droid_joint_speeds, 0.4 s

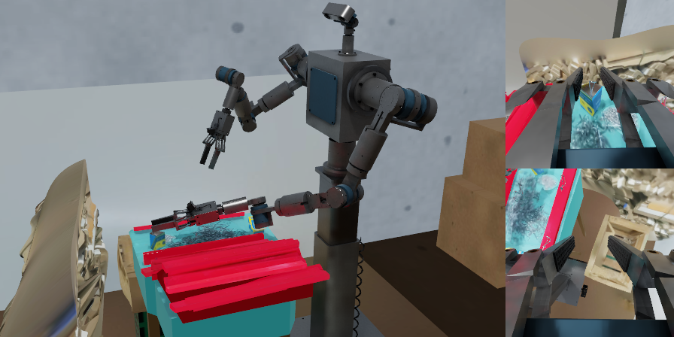R joints 141 -66 -110 -111 43 121 22, 453 -261 173, 41 11 -90, 26 -97 0, 59. L joints -108 -100 148 -48 87 44 -112, 717 39 87, 97 -17 -18, -17 -98 1, 32. Camera 982 1739 908, -32 -88 -34, -94 34 0

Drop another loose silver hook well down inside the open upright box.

[0.00, 0.00, 0.00, 0.00, 0.00, 0.00, 0.00, 0.36, 0.27, 0.14, -0.10, -0.91, -0.47, 0.05, 0.94, 0.35]
